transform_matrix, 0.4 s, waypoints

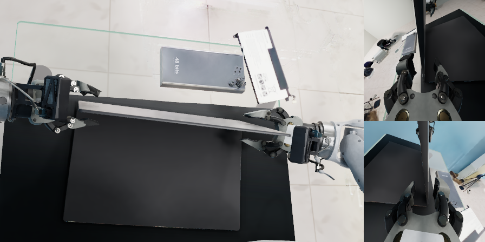R 363 -163 105, 18 96 -22, 93 -10 35, 46. L 389 147 107, 4 -98 -22, -93 4 -36, 46. Camera 140 205 865, 28 -28 -92, -4 -96 28
right matrix: -0.311 0.932 0.184 0.363 0.274 -0.098 0.957 -0.163 0.910 0.348 -0.225 0.105; gripper: 0.046
left matrix: -0.356 -0.934 0.041 0.389 -0.218 0.040 -0.975 0.147 0.909 -0.356 -0.217 0.107; gripper: 0.046

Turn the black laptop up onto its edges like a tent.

right matrix: -0.318 0.933 0.169 0.380 0.290 -0.074 0.954 -0.161 0.903 0.353 -0.247 0.079; gripper: 0.045
left matrix: -0.367 -0.930 0.021 0.405 -0.225 0.066 -0.972 0.145 0.903 -0.361 -0.234 0.081; gripper: 0.045
